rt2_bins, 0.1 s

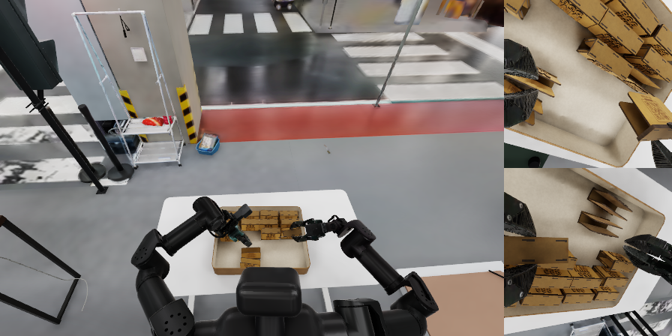R 465 -174 188, 28 65 -70, 88 11 46, 34. L 442 40 154, 2 -48 -88, -87 -44 22, 14. Camera -98 42 1249, 69 -3 -72, -5 -100 -1

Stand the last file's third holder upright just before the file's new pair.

0 129 126 127 121 140 122 199 129 125 124 137 124 119 216
